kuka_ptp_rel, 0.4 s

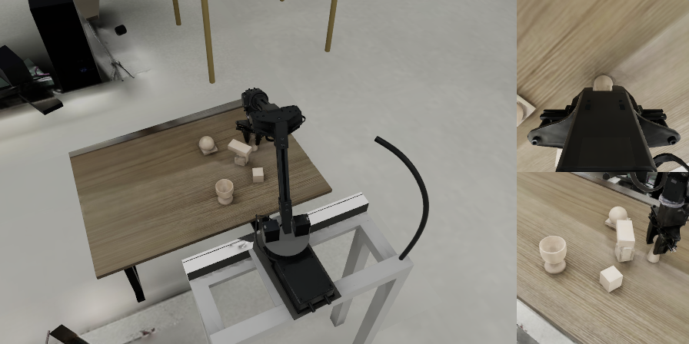R joints -13 20 10 1 60 28, 340 -77 43, 0 0 -100, -67 -74 0, 19. Camera -469 300 969, 57 -28 -77, -44 -90 0

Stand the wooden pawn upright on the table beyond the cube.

PTP_REL {A1 0.13, A2 0.07, A3 -0.15, A4 -0.11, A5 0.13, A6 0.15}
GRIP(40.7)
